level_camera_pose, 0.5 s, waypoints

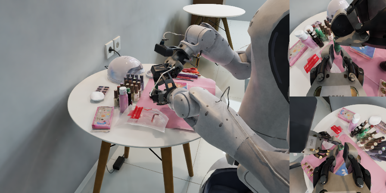R 53 429 827, -67 61 -41, -52 0 85, 13. L 51 472 818, -39 34 85, 91 0 42, 19. Camera 554, 0 51 86, 100 -1 0
R513607457433561459448500585013 L513618455461534585591500542019

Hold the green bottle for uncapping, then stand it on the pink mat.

R513608457439562450436499577000 L513618455472535589595500530000
